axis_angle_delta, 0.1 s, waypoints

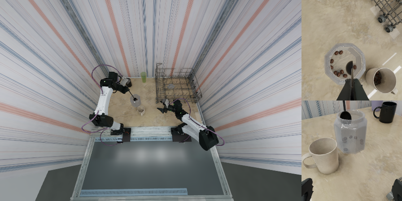R 220 -87 178, 42 86 -28, 90 -44 -1, 80. L 322 206 296, 38 -46 -80, -59 -79 18, 3. Camera -167 -2 954, 49 0 -87, -1 -100 -1

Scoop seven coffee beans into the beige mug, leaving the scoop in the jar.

right position: 0.0 0.0 -0.1; rotation: -0.64 0.70 -0.30 0.3; gripper: 8.0
left position: 1.2 -0.4 -2.5; rotation: 0.03 -0.34 -0.94 10.1; gripper: 0.0
